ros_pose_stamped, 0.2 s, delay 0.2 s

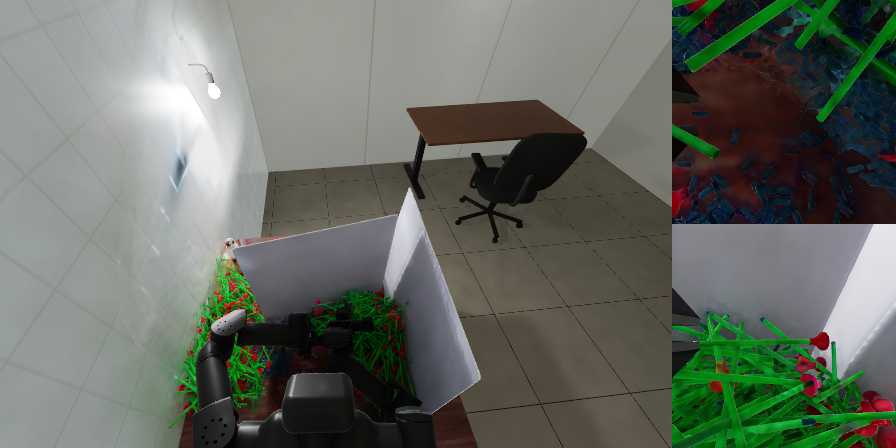R 503 -82 217, 80 -23 -55, -59 -20 -78, 12. L 367 102 41, 0 0 -100, -100 2 0, 17. Camera -60 -59 1338, 69 3 -73, 2 -100 -2
right_pose: {position: {x: 0.5025, y: -0.0823, z: 0.2172}, orientation: {x: -0.647, y: 0.597, z: -0.424, w: 0.215}}
right_gripper: {position: 0.0120}
left_pose: {position: {x: 0.3667, y: 0.1017, z: 0.0412}, orientation: {x: 0.699, y: -0.715, z: 0.001, w: 0.003}}
left_gripper: {position: 0.0170}

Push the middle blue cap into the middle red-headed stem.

right_pose: {position: {x: 0.5024, y: -0.0823, z: 0.2172}, orientation: {x: -0.647, y: 0.597, z: -0.423, w: 0.215}}
right_gripper: {position: 0.0116}
left_pose: {position: {x: 0.3667, y: 0.1041, z: 0.0373}, orientation: {x: 0.699, y: -0.715, z: 0.001, w: 0.003}}
